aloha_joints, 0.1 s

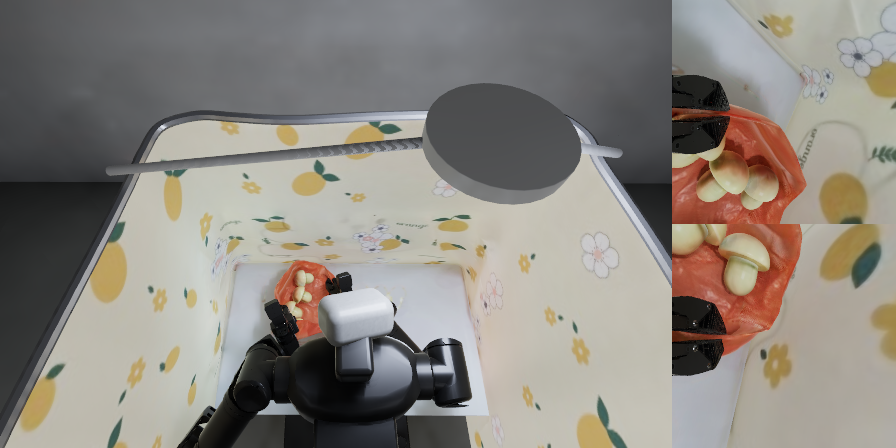R joints -5 -13 41 -123 -42 49 -44, 425 58 137, 75 31 -58, 31 -94 -10, 3. L joints 38 33 -10 -156 60 26 75, 298 246 181, 70 27 -66, 42 -90 8, 3. Camera -134 38 1452, 53 0 -85, -2 -100 -1
[0.667, 0.578, -0.166, -2.716, 1.049, 0.455, 1.306, 0.03, -0.080, -0.234, 0.714, -2.151, -0.731, 0.851, -0.766, 0.03]

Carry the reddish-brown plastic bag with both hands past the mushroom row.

[0.765, 0.584, -0.088, -2.729, 1.040, 0.390, 1.290, 0.00, -0.170, -0.202, 0.794, -2.072, -0.763, 0.838, -0.776, 0.00]
